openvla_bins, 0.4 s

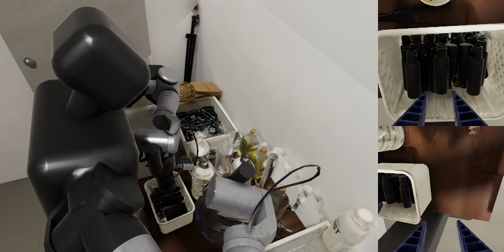R 37 298 709, -17 50 85, 38 83 -42, 39. L -86 240 876, 6 69 72, 38 65 -66, 33. Camera 906, 0 -72 -70

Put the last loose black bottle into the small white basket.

128 128 128 128 128 128 98 130 109 110 127 125 130 81
